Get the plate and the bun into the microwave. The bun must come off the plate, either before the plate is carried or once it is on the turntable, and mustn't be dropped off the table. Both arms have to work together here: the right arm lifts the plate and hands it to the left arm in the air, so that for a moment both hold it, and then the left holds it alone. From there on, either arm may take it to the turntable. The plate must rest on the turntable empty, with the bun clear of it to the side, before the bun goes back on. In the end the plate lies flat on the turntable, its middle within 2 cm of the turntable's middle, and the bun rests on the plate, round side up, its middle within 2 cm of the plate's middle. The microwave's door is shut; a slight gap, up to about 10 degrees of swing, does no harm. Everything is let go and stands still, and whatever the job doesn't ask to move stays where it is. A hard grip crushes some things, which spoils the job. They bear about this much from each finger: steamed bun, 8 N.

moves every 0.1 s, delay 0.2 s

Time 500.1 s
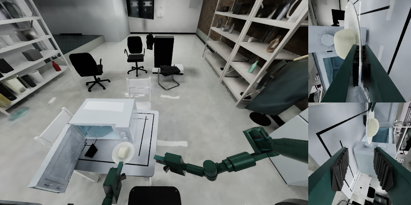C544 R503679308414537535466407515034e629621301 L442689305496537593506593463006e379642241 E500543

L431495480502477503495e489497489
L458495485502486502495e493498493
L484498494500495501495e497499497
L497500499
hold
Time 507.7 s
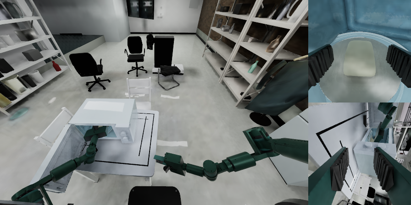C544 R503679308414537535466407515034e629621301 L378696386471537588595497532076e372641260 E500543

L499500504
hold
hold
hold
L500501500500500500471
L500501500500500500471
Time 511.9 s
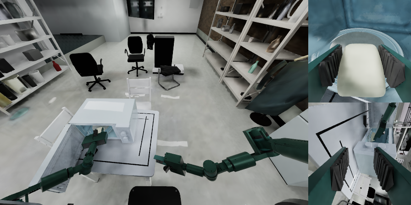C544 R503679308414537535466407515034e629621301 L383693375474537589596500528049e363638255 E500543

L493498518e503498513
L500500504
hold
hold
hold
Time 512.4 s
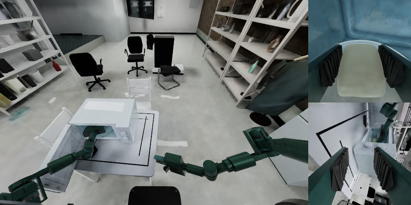C544 R503679308414537535466407515034e629621301 L376692391473537589596498529049e365637267 E500543

hold
L499506501
L499512502
L499512502501500501500
L500510501
L500509501
L500505501500500500528
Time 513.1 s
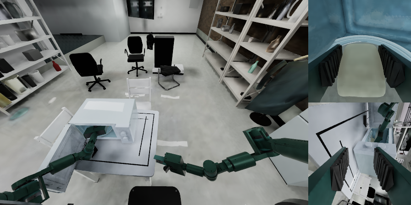C544 R503679308414537535466407515034e629621301 L376697391473537589595498530049e367637268 E500543

L501501501500500500528
L501500500500500500520
L500500500500500500508
hold
hold
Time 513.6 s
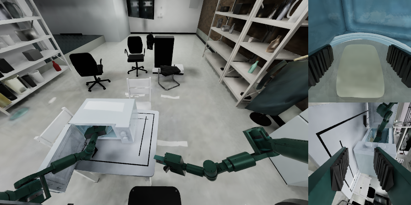C544 R503679308414537535466407515034e629621301 L376698391473536589595498530076e368637269 E500543

hold
L501496495
L503493491
L503493489
L502493488
L503493488
L503493488
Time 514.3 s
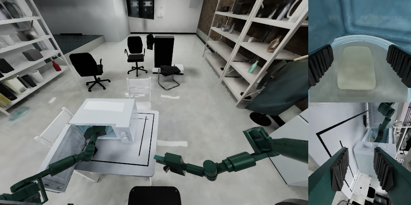C544 R503679308414537535466407515034e629621301 L378695388473536589596498530076e367638266 E500543

L502493488
L501497493
L500500498
hold
hold
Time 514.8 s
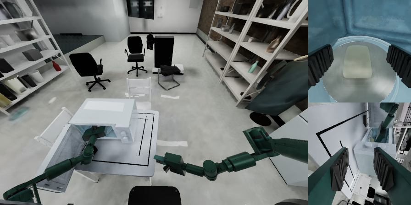C544 R503679308414537535466407515034e629621301 L379692384473536589596497530076e364638260 E500543

L504500490e500501493
L514499466501501502500e498503475
L522495440502501502500e496503455
L524489425503501501500e495501445
L518485430503499500500e495497448
L509488452e497497465
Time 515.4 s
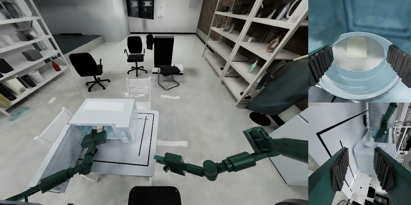C544 R503679308414537535466407515034e629621301 L385689367473533590596499529076e364639250 E500543

L503495480e499498485
L500499496
hold
hold
hold
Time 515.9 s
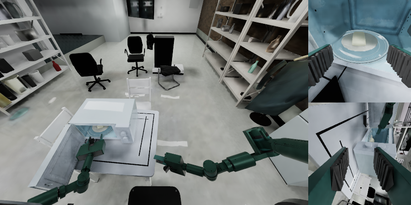C544 R503679308414537535466407515034e629621301 L389686350472532591595498530076e362637236 E500543

L499496497501500500500e497499497
L495485490502501501500e489494490
L489470482504502501500e480488481
L484457474505502502500e472482473
L481447469505502502500e468476470
L481442468505502502500e467472470
L482441470504501502500e469471473
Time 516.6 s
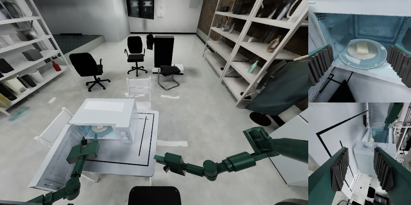C544 R503679308414537535466407515034e629621301 L384670342474525593596498527076e354632228 E500543

L485445474504501501500e473472478
L489456481503501500500e479476484
L493473488e487484490
L497490495e494493496
L499499499
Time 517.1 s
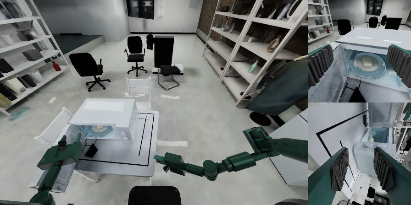C544 R503679308414537535466407515034e629621301 L377643330476518595597497525076e340619217 E500543

hold
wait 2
L489505500e492493500
L460515502497498500500e477478500
L427522504495495501500e463461503
L404519506494492500500e456448507
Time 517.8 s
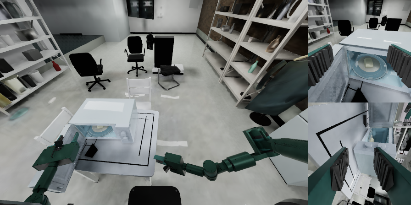C544 R503679308414537535466407515034e629621301 L372643329476518595597498525076e336614216 E500543

L398508509495491499500e458443511
L413497510498493499500e466449513
L445493508499496500500e480466510
L479496503e492486505
L496500500
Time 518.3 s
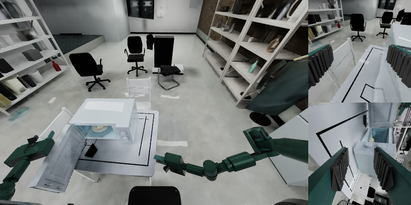C544 R503679308414537535466407515034e629621301 L328647333464525590593498538076e318592220 E500543

hold
hold
hold
L502506500496501498500
L503512501492501497500
L503515501491501497500
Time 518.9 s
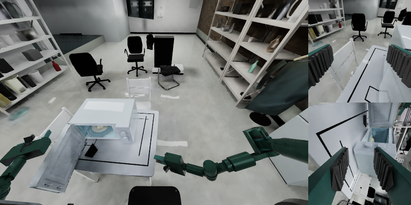C544 R503679308414537535466407515034e629621301 L325647334464527589592498538076e316588221 E500543

L502511500493501497500
L503511500493502497500
L504513500492502497500
L504514500491502497500
L503511500493501497500
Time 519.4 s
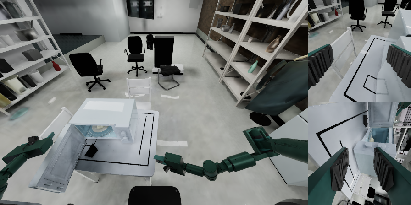C544 R503679309414537535466407515034e629621301 L326654334468541585593498536077e313584225 E500543

L507505499497501499500
L512502498499500500500
L514501498
L514501498499500499500
L514502498
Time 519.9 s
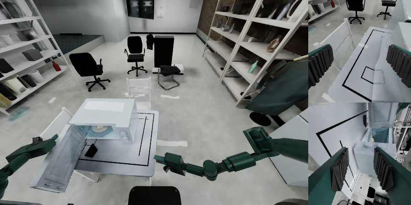C544 R503679309414537535466407515034e629621301 L330658333470549582594499535076e312583228 E500543

L515502497
L513501497
L513501499
L514501500
L515500500
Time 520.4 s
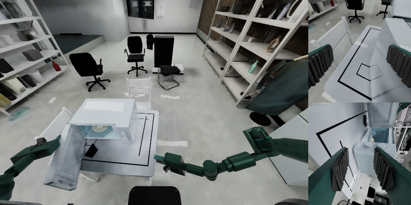C544 R503679309414537535466407515034e629621301 L337659331470550581594498535076e314588227 E500543

L515500499
L515500499
L515500499
L515500500
L511501500
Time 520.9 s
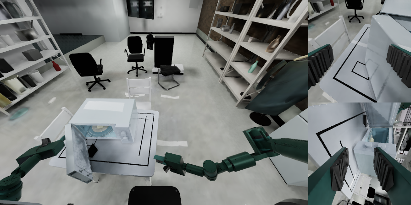C544 R503679309414537535466407515034e629621301 L344659331470551581594498535076e317595227 E500543

L511501502
L513500504
L514499506
L514500506
L514500505
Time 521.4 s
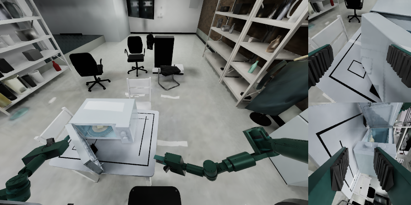C544 R503679309414537535466407515034e629621301 L351659332470551581594499535076e321602228 E500543

L515500505
L514500506
L510500504
L508500506
L509500509
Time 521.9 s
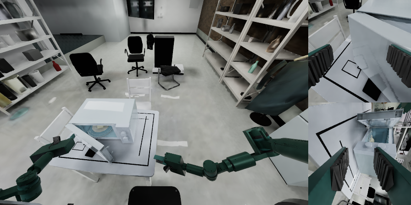C544 R503679309414537535466407515034e629621301 L358659334471551581594498535076e326609231 E500543

L510499511
L511500511
L511500511
L511500511
L510500511e512514505
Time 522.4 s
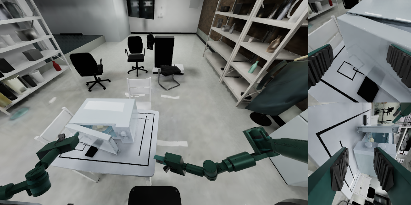C544 R503679309414537535466407515034e629621301 L362659339470551581594498535076e330615235 E500543

L507500507e510510502
L506500507
L506499508
L507499509
L506500507
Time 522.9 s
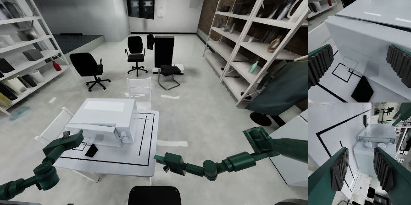C544 R503679309414537535466407515034e629621301 L367659343471551581594498535076e334620237 E500543

L503496499
L501492492
L500490491
L499492489
L499492489
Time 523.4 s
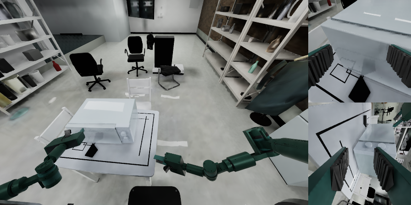C544 R503679309414537535466407515034e629621301 L369656343471551581594497535076e336622239 E500543

L500493491e502500489
L500497496e503502492
hold
hold
hold
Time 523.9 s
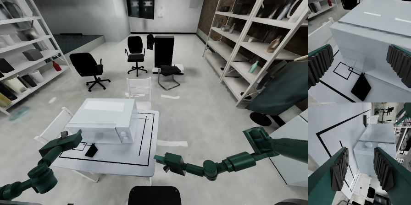C544 R503679309414537535466407515034e629621301 L369653339471551581594498535076e336621235 E500543

hold
hold
hold
hold
hold
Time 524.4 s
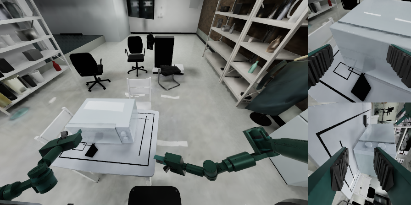C544 R503679309414537535466407515034e629621301 L369653339471551581594498535076e336621235 E500543

hold
hold
hold
hold
hold
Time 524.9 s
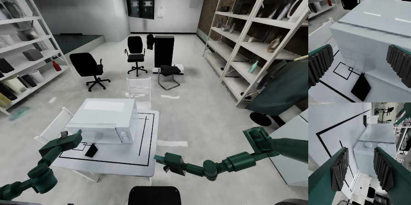C544 R503679309414537535466407515034e629621301 L369653339471551581594498535076e336621235 E500543

done
